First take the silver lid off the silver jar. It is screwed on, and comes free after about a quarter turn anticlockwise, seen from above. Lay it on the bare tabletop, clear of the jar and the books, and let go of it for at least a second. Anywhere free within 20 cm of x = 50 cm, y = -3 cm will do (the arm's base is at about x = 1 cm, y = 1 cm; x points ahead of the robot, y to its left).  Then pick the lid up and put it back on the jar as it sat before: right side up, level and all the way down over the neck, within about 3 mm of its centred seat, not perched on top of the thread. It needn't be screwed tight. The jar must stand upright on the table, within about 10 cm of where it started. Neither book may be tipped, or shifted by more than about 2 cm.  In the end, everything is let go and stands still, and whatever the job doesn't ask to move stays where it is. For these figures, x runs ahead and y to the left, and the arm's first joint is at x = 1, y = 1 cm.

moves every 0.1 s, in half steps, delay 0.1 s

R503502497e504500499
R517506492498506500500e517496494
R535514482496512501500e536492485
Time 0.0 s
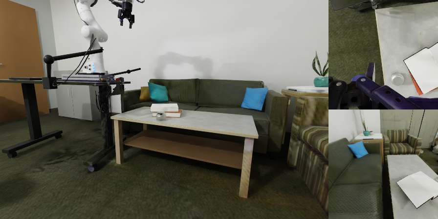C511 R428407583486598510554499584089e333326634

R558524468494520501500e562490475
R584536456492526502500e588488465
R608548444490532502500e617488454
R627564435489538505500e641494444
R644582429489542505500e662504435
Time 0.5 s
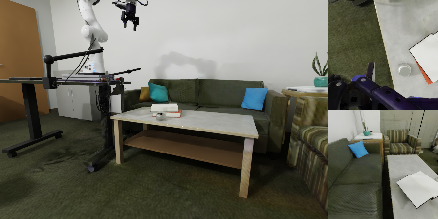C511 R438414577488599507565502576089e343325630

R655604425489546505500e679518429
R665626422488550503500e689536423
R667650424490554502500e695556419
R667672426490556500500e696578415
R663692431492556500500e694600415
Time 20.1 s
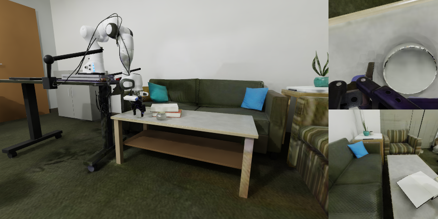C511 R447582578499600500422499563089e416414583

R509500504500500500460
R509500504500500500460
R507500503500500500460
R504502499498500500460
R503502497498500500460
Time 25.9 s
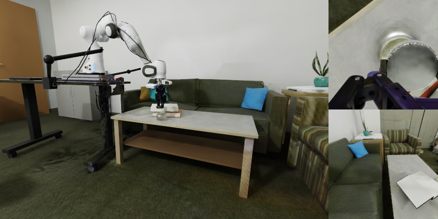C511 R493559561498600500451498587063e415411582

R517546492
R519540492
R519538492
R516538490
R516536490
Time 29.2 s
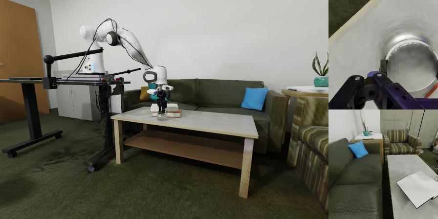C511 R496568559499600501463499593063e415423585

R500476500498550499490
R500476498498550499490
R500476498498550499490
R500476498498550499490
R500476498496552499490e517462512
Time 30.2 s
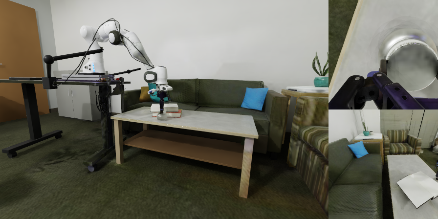C511 R497568560499600501504499600063e418422588

R493496497498508499490
R493500497498508499490
R493504497498508499490
R495508497498508499490
R495510497498508499490
R495514497498508499490
R493514497498508499490
R493514497498508499490
R491514498498506499490
R491514498498506499490
R491514498498506499490
R491514498498506499490
R491514498498506499490
R491514498498506499490
R491514498498506499490
R491514498498506499490
R491514498498506499490
R491514498498506499490
R491514498498506499490
R496498499498506499490
R500484500498506499490
R500478500498506499490
R500474500498506499490
R498474499498532499490
R498474499498556499490
R498474499498586499490
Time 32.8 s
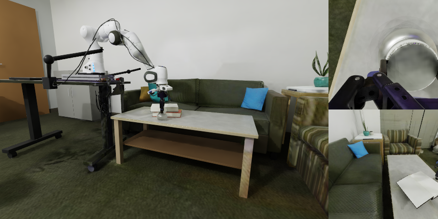C511 R497568560499600501512499599063e418422589

R498474499498604499490
R497474497496616499490
R495474497496622501490
R493476496496610501490
R490476494496598501490
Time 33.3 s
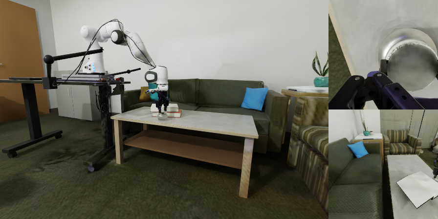C511 R498568561499600501568499573063e421422593

R486480493498566499490
R484484492498540499490
R481490490498522500490
R481496488498516500490
R481500488498512500490
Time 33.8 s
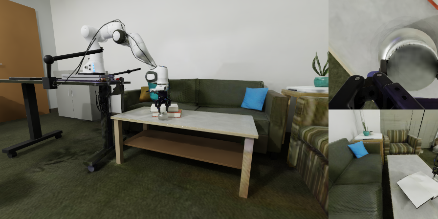C511 R499568561500600501587500549063e422422596

R481504488498510500490
R483506490498510500490
R485508489498510500490
R487508487498510499490
R491508486498510499490
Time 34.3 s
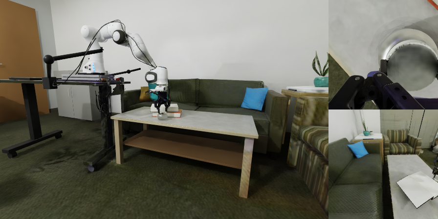C511 R498569562499600501588500548063e422423596

R492504485498510499490
R492504485498510499490
R491504486498510499490
R491504486498510499490
R491502486498510499490
R491502486498510499490
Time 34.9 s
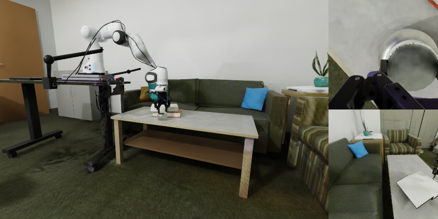C511 R498570561499600501588500547063e422423596

R491504486498508499490
R491502490
R490502492
R491502496
R490502500
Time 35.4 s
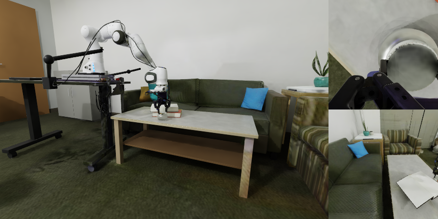C511 R498570560500600500590500544063e422423596

R490502502
R490502502
R491502504
R491502504
R491502504
R491502504
R491502504
R494502501500498502526
R500500500500498502526
R500496500500498502526
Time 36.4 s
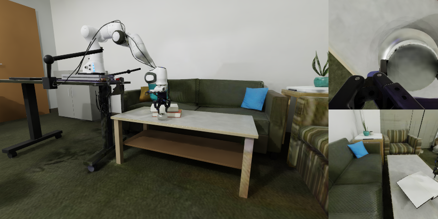C511 R498570559501600500590499544066e421423596

R502488500500498502520
R509460502500498502511
R511436502
R509412504
R504396507
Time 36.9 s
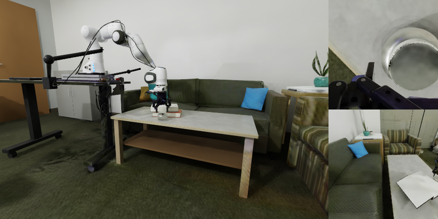C511 R497569558501600500590500544089e422422595

R498402511
R493416512
R487440515
R485458516
R487468515
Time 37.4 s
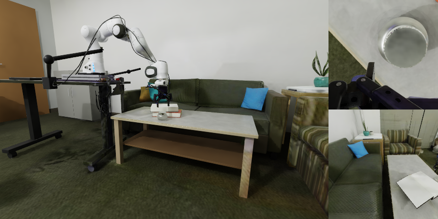C511 R499558558501600499590499543089e423412595

R491472514
R494472512
R496474511
R498480511
R498490509
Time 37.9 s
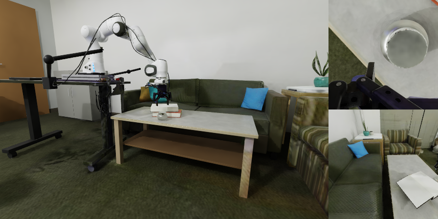C511 R498555558500600500590500544089e423408595

R497498507
R497504505
R499506502
R502504500
R503502497
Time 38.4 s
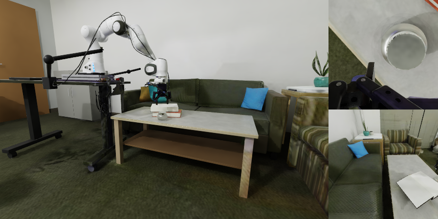C511 R497554560499600500590501545089e423406595

R503502497
R503502497
R503502497
R503502497
R503502497
R503502497
R503504497
R502504500
R502504500
R500506500
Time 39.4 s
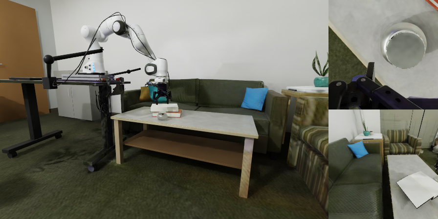C511 R498554559499600500590501544089e423406595

R500506500
R500506500
hold
hold
hold
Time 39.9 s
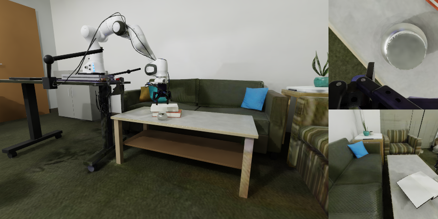C511 R497555559499600500590501544089e423407595

hold
hold
hold
hold
hold
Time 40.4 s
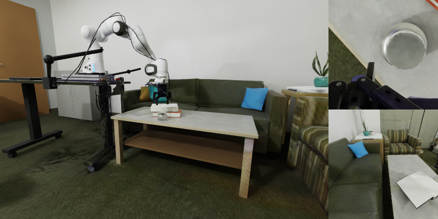C511 R498555559499600500590501544089e423407595

hold
hold
hold
hold
hold
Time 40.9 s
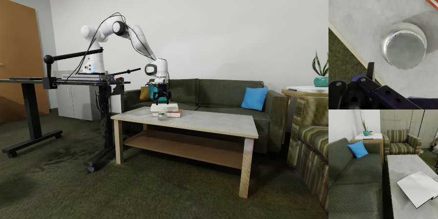C511 R498555559499600500590501544089e423407595

hold
hold
hold
hold
hold
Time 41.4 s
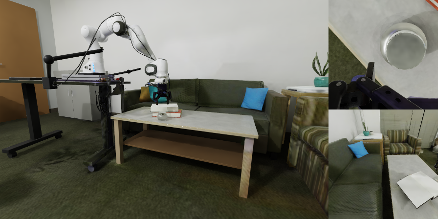C511 R498555559499600500590501544089e423407595

done
